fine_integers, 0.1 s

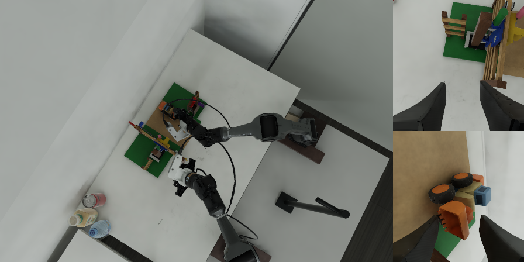R 512 -96 64, 72 -25 -64, 61 -22 76, 47. L 374 132 181, 50 6 -87, 13 -99 1, 39. Camera 291 131 1440, 8 -14 -99, -86 -50 0
51178,-9594,6355,19239,13636,6428,4684,37353,13197,18137,-30029,-1917,-8054,3887

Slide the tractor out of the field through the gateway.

51314,-9216,5803,19204,13896,6530,4580,37351,13205,18157,-30026,-1917,-8060,3976
